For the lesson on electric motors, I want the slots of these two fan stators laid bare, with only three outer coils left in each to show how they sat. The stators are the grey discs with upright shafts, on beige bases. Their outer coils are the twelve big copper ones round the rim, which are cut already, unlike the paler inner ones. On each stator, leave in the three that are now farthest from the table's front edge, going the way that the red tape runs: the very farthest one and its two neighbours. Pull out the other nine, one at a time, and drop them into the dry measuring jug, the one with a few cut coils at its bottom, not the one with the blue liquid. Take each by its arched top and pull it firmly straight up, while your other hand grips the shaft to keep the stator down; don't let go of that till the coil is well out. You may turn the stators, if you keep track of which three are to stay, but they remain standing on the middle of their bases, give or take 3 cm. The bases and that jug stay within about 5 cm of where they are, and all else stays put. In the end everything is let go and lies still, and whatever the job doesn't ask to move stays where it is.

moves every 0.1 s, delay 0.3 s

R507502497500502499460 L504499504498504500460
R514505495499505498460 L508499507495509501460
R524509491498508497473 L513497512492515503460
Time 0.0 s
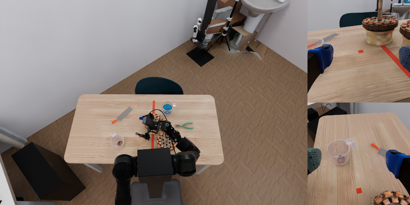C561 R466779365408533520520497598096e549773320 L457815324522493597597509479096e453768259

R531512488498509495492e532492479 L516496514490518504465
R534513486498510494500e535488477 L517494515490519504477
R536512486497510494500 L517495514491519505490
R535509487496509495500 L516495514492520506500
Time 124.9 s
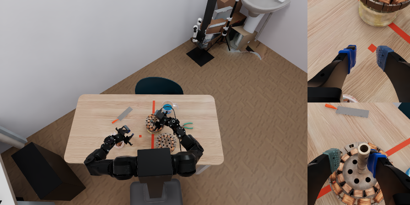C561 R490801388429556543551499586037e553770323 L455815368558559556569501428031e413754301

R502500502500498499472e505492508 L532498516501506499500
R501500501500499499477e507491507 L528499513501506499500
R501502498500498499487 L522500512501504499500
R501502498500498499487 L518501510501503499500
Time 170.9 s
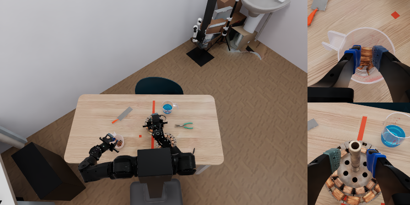C561 R492801388489557582599497515039e533781308 L425818355543563565582501443018e408746290

R500500500500495500500 L501501500500501500514
R500500500500491500500 L500501500500501500514
R502499501501486499500 L505494502500501500512
R504499502501484499500 L510488504
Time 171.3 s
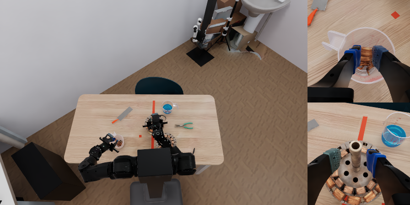C561 R490801388487557581599499517039e535780308 L425818354544563564582501443019e408746291

R506498503501483499500 L521488509501504500500
R506497504501483499500 L528492512501506500500
R506497504502483499500 L533495515502506499500
R506498504502483498500 L537497516502506498500
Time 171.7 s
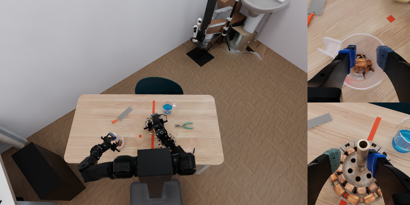C561 R489801387468557575592500539039e540779309 L430816355546563563581501441031e408746291

R506500503501483498500 L537498516502506498500
R506499504501484498500 L538497517502507498500
R506499504501484499500 L537498516502507499500
R505498504501483499500 L538497517502507499500
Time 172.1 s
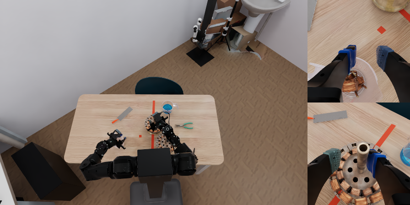C561 R489801387451556567581500559039e545777312 L440815360550562560577501436031e409749293

R505499504501483498500 L538498516502507498500
R505498505501483499500 L538497517502507498500
R505498504501486499493 L536498516501506498500
R505498505501489499493 L535498516501506498500
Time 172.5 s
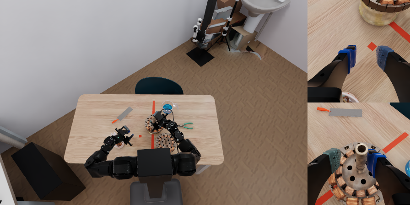C561 R489801386435556550561499579039e549774318 L455815367557560557570501429031e414755299

R503498503501493499485 L532499514501506499500
R503498504501496499489e509489511 L528499513501505499500
R502499502501498500472e510489509 L523501510501504499500
R503500502501498498477 L518502509501503500500
